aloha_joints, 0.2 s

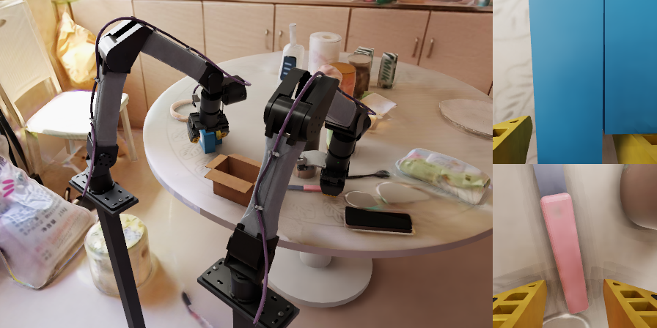R joints 4 118 81 -45 -9 -112, 406 -202 20, 12 17 -98, 88 44 19, 44. L joints -20 108 70 -51 -21 -81, 339 198 42, 15 32 -94, 88 -47 -2, 61. Camera -427 -637 730, 61 54 -57, 66 -75 0
[-0.351, 1.884, 1.230, -0.886, -0.360, -1.417, 0.66, 0.074, 2.063, 1.420, -0.790, -0.165, -1.959, 0.47]

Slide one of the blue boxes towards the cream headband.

[-0.333, 1.881, 1.228, -0.871, -0.336, -1.392, 0.66, 0.077, 2.075, 1.410, -0.768, -0.153, -1.948, 0.46]
